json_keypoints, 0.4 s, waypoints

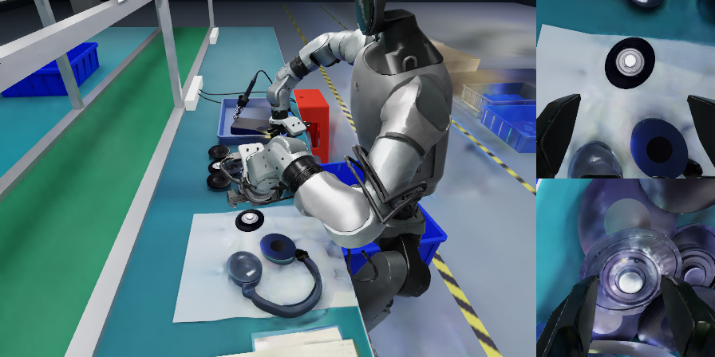R 162 -304 31, -13 15 -98, 82 57 -2, 44. L 245 39 112, 12 -55 -83, -97 -23 1, 80. Camera 227 576 555, -2 -81 -58, -100 1 1
{"right": {"points": [177.9, -321.9, 148.7, 136.2, -322.2, 31.8, 188.8, -286.2, 30.3]}, "left": {"points": [230.8, 104.7, 211.5, 196.5, 27.4, 112.7, 294.2, 50.6, 111.6]}}

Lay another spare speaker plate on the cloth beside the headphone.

{"right": {"points": [174.7, -321.6, 151.2, 151.1, -309.0, 33.8, 167.7, -297.9, 33.3]}, "left": {"points": [225.7, 126.0, 232.7, 192.2, 40.0, 140.7, 291.5, 62.2, 140.0]}}
